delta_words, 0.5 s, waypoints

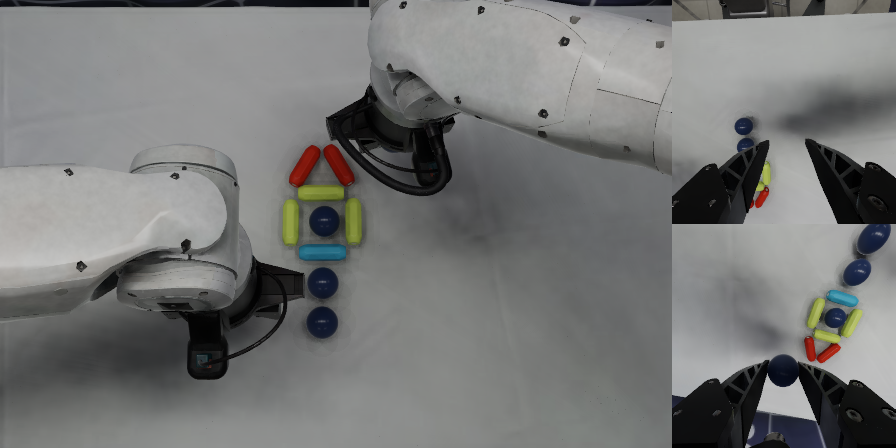R 56 747 342, -3 99 14, -96 0 -26, 34. L -103 744 157, 0 100 -1, -100 0 0, 45. Camera 847, -1 95 31, 100 1 0

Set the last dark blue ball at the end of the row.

R left 35 up 73 near 96 tipnear 6 tipright 2 close 11 L left 101 up 69 away 2 tipaway 0 close 1
